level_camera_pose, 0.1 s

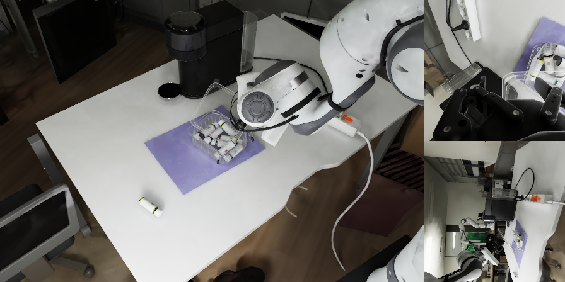R 122 779 807, 8 69 72, -56 63 -54, 88. Camera 959, 0 76 65, 100 0 0
R531695452508569572444563446088

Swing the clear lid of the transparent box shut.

R531704456509575566443558442088
